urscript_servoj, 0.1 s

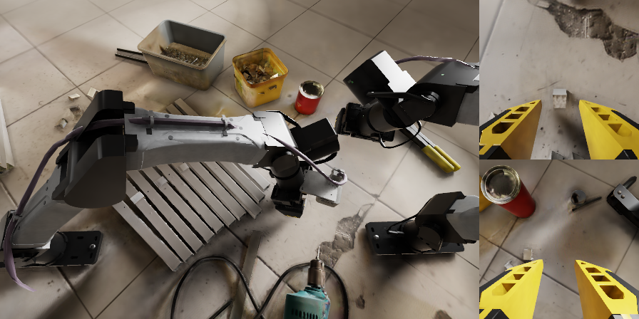R joints 38 72 45 -44 23 48, 243 -291 99, 48 -11 -87, -24 -97 -1, 43. L joints -76 142 120 -48 15 33, 95 -152 22, -17 -38 -91, -93 37 2, 52. Camera -86 0 547, 49 -2 -87, -3 -100 1
servoj([0.6552, 1.2514, 0.7842, -0.7679, 0.3972, 0.8374]) # right
rq_move(138) # right
servoj([-1.3258, 2.4849, 2.0903, -0.8296, 0.2700, 0.5706]) # left
rq_move(113) # left

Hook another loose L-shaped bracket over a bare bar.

rq_move(137) # right
servoj([-1.3307, 2.4967, 2.0893, -0.8031, 0.2705, 0.5664]) # left
rq_move(116) # left
